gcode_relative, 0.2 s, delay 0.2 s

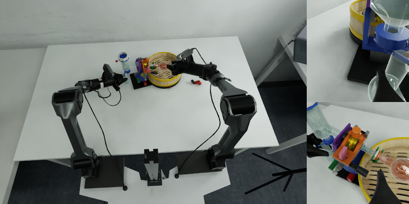R 454 -123 186, 58 68 -45, 67 -71 -21, 35. L 465 141 79, 42 -84 -34, -90 -44 0, 20. Camera -144 -4 924, 46 -1 -89, -6 -100 -1

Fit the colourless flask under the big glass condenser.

T1 G91 G1 X0.0 Y0.0 Z0.0 A0.0 B0.0 C0.0 S35.2
T2 G91 G1 X1.9 Y-2.8 Z0.4 A-0.1 B0.0 C-0.2 S6.1
